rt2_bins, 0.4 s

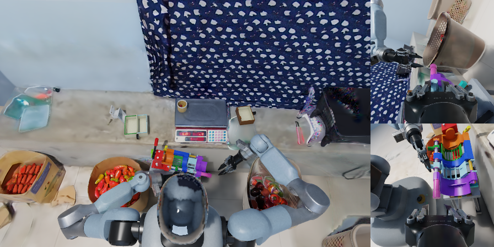R 354 -193 87, -30 63 -72, 91 -3 -40, 39. L 328 -32 71, 26 -92 -30, -32 21 -92, 27. Camera -88 -12 1334, 52 2 -85, 4 -100 0

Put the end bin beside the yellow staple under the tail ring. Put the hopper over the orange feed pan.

0 128 128 128 128 128 128 157 124 157 146 129 130 135 201
